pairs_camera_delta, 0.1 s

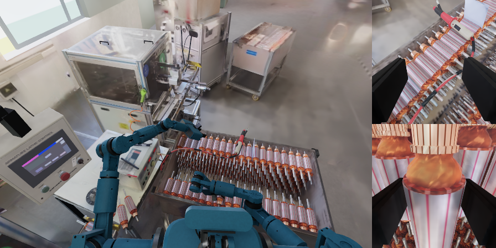R 215 465 1225, 49 62 61, -85 18 50, 47. L 102 57 1233, 66 21 72, 49 60 -63, 54. Camera 1202, -2 -70 -71

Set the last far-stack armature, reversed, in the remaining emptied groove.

R: position x=+2 y=+1 z=+0 rotation rx=+0.1 ry=+0.2 rz=+0.0 grip=-44 | L: position x=+0 y=+0 z=+0 grip=-1
